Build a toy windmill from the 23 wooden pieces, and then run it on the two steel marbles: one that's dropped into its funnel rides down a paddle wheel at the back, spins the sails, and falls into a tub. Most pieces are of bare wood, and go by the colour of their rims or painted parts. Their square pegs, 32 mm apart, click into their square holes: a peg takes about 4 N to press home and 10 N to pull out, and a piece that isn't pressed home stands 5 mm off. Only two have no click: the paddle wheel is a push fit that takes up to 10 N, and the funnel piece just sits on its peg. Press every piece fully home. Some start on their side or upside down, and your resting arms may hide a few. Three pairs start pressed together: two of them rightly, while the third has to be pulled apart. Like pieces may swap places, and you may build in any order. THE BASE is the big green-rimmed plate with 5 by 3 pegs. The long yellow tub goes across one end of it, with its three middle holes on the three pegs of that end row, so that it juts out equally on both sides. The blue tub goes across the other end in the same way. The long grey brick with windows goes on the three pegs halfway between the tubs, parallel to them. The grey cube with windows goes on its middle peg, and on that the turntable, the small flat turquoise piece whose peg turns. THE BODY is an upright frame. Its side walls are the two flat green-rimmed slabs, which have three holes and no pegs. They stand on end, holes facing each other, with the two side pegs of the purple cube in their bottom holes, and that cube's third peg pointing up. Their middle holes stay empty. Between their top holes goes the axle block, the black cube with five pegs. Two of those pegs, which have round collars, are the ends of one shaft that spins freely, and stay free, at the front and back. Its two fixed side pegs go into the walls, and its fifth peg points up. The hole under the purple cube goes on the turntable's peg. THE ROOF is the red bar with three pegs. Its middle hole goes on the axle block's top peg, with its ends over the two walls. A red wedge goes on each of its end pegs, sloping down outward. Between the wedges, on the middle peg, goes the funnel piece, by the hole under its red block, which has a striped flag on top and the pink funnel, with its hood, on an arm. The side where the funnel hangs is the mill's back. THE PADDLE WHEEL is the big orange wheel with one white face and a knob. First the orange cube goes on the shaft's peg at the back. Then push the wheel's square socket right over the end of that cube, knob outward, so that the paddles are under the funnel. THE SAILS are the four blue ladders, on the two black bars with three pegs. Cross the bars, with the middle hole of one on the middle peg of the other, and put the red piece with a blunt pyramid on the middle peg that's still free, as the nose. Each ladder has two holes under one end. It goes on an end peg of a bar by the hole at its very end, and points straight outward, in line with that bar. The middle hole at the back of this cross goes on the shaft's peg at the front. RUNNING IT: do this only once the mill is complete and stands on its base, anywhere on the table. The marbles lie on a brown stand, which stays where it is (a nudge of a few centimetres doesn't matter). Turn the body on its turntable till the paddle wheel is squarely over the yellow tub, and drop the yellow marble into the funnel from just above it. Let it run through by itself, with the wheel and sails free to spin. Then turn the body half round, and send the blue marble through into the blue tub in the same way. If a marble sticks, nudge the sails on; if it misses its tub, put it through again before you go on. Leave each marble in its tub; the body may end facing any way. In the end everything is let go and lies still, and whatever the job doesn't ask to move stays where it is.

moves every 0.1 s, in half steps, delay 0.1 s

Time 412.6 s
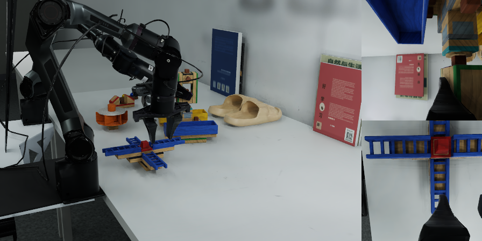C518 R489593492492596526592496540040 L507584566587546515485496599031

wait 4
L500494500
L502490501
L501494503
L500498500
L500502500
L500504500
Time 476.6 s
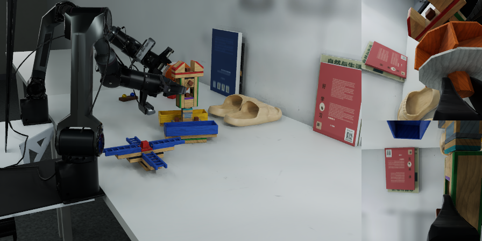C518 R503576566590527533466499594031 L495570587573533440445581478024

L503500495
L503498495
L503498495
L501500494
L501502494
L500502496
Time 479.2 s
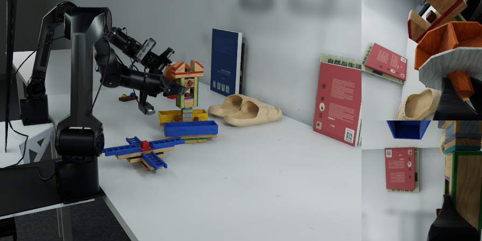C518 R503576566590527533466499594031 L496570586572532438445580477024

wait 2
L501500498
L500498496501498503490
L501498494
L503498495
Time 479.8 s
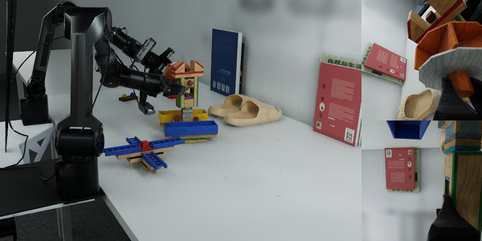C518 R503576566590527533466499594031 L495570585571532438444579477024

L505496498
L506496501
L505498498
L504502497
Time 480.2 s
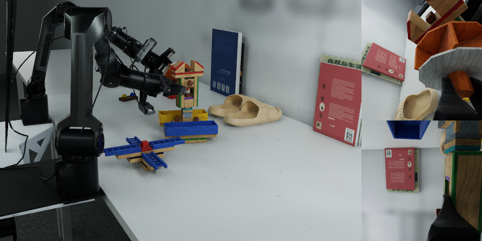C518 R503576566590527533466499594031 L496570585571533438444579476024

L502502496
L500502496
L498498495
L498496495
L501496494
L501494494
L501496494
L502498492
L502498492
L502498492
L502496492
L502496492
L501496494
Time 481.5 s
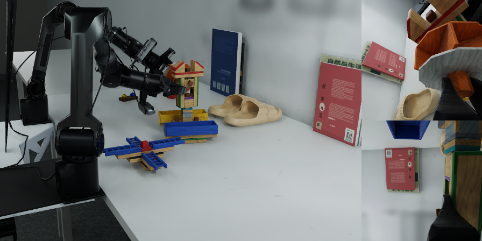C518 R503576565591527533466498594031 L496571585572533439443579477024

L501498494
L500496496
L498496495
L498496495
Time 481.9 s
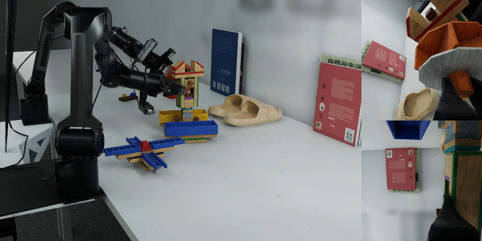C518 R503576565591527533467498594031 L496571585572534440444579477024

L498496495
L498496495
L498496495
L498498495
L498498495
L500498496
L496498504499504497490
L495498511
L495498511
L492498516
L492498521
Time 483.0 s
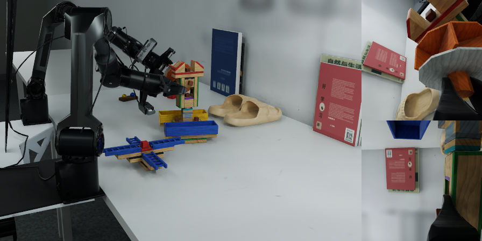C518 R503576565591527533466499594031 L496570585572533439444580477024

L491500522
L496502518
L500506513
L503506513
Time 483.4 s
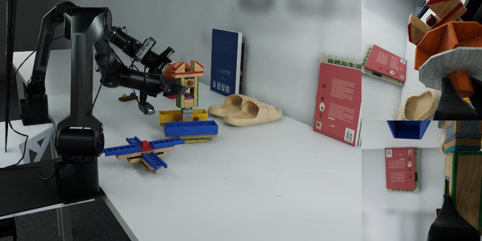C518 R503576565590527533466499594031 L495569585571532437444580477024

L504506511
L503506513
L503506513
L503506513
L503506513
L503506513
L503506513
L502506510
L502506510
L502506510
L502506510
L503504508
